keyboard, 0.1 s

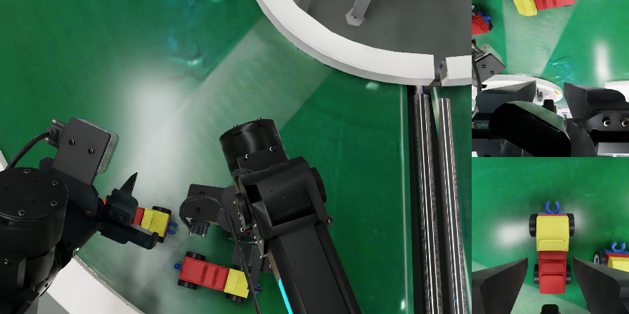R 37 702 83, -1 100 2, -22 2 -97, 50. L -139 579 127, 28 71 65, -92 0 40, 37. Camera 750, 0 97 24, 100 0 0

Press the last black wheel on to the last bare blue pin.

R> r13
